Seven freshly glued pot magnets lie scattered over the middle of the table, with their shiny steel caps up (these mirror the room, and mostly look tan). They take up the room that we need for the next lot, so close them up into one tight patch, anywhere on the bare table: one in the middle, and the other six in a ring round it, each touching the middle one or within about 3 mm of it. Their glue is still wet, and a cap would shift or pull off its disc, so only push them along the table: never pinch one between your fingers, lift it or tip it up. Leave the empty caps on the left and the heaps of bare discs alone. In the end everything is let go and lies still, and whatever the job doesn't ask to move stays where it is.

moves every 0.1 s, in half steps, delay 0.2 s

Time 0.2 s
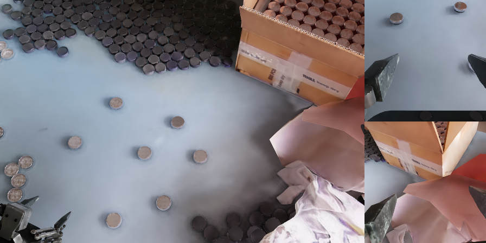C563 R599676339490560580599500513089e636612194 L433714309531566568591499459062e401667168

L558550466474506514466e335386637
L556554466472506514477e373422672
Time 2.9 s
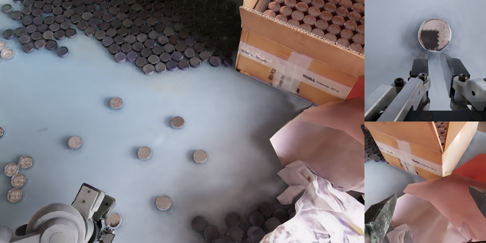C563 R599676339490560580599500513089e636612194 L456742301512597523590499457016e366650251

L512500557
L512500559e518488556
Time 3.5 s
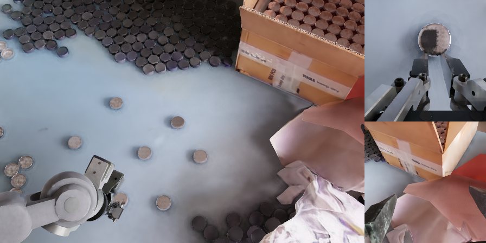C563 R599676339490560580599500513089e636612194 L460742317512597523590499457016e371649265

L513500553e523480551
L511498553
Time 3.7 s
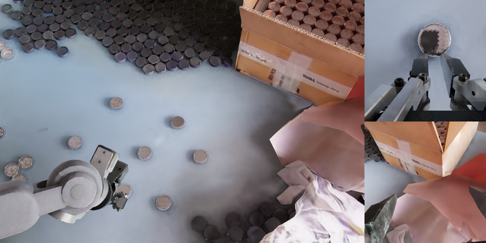C563 R599676339490560580599500513089e636612194 L462742322512597523590499457016e373648270

L512500547
L513500541e521486538
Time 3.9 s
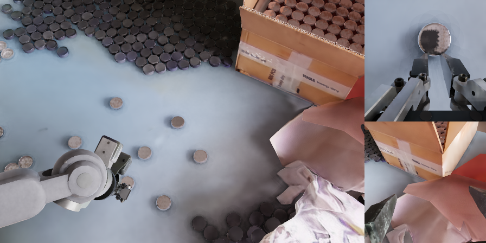C563 R599676339490560580599500513089e636612194 L464742327512597523590499457016e375647274

L513500535e521480538
L511500535
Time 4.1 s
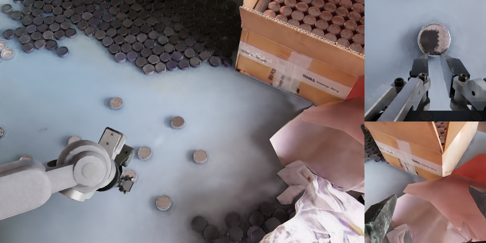C563 R599676339490560580599500513089e636612194 L465742331512597523590499457016e377646277

L510500529
L509500525
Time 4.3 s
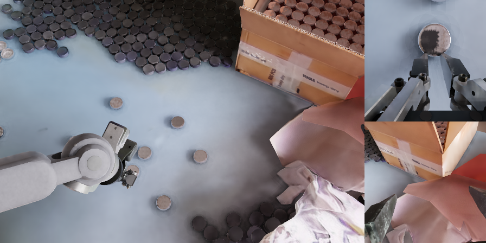C563 R599676339490560580599500513089e636612194 L466742334512597523590499457016e378645280

L509500519e516472528
L508498517e514462530
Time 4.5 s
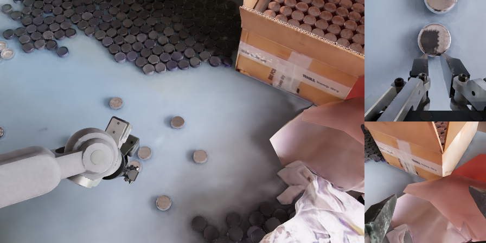C563 R599676339490560580599500513089e636612194 L467742336512597523590499457016e380644282

L502498514
L501500510
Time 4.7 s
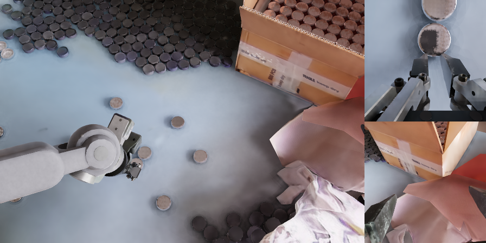C563 R599676339490560580599500513089e636612194 L468742338512597523590499457016e381641285

L501500506
L503500504e509466519
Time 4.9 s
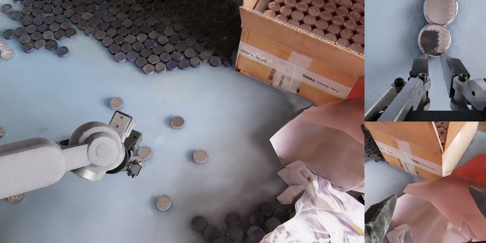C563 R599676339490560580599500513089e636612194 L468742339512597523590499457016e382640286

L500500498e509458519
L493496495
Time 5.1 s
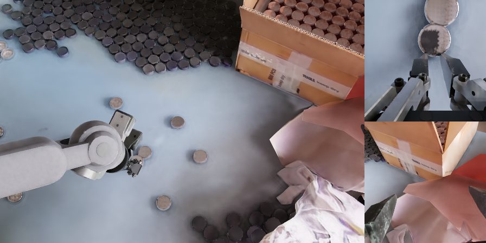C563 R599676339490560580599500513089e636612194 L469742339512597523590498457016e382638287

L492480483
L491460477
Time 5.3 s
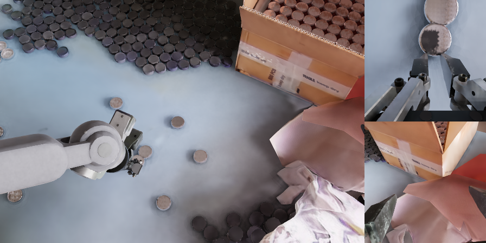C563 R599676339490560580599500513089e636612194 L468742339512597523590499457016e382635288

L468464500500488502500e482462486
L447478523502472500500e484464486
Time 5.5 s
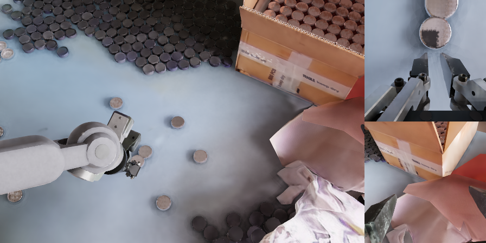C563 R599676339490560580599500513089e636612194 L467738336511597523590499457016e381633287

L455492524502478502500
L453496522500484502500
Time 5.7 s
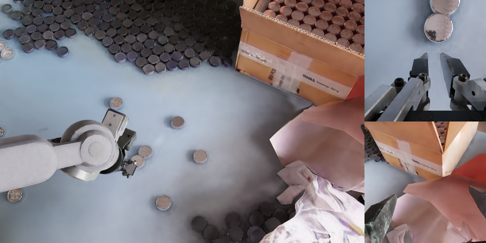C563 R599676339490560580599500513089e636612194 L463736338510597524594499466016e379630285

L447494527500480500500
L430492537500474502500
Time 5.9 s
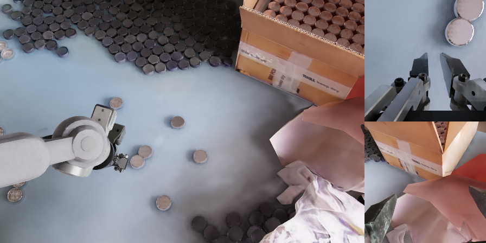C563 R599676339490560580599500513089e636612194 L459736340508597524596499471016e378628283

L459492526502486502500
L457494526502482500500
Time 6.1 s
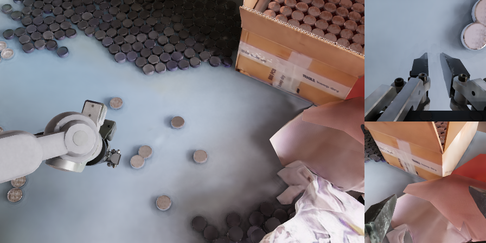C563 R599676339490560580599500513089e636612194 L452735343506597524598499480016e376628282

L445498527500472500500e493484491
L449498527500476502500e496484497
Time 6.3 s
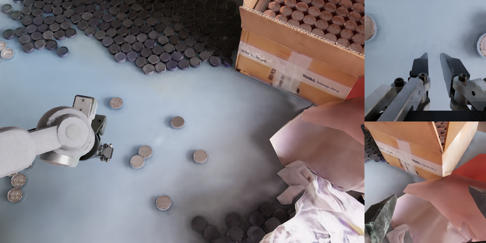C563 R599676339490560580599500513089e636612194 L449735345505597525599499485016e375627280

L453500526500476502500
L447504525500468502500
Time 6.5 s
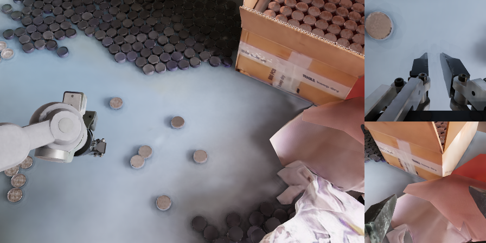C563 R599676339490560580599500513089e636612194 L443734348502597526600499494016e375626280

L441506528502462502500
L451506525500464500500
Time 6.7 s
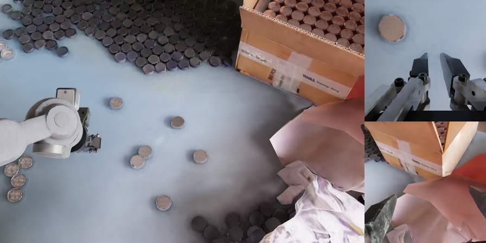C563 R599676339490560580599500513089e636612194 L438735350499597525600500506016e374626279

L458506520500464500500
L462504521500464502500
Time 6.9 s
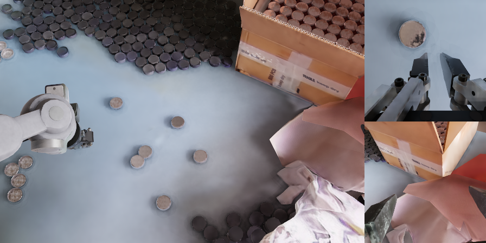C563 R599676339490560580599500513089e636612194 L434736352496597525598499519016e374626279

L472506514500464502500
L474506516500464500500
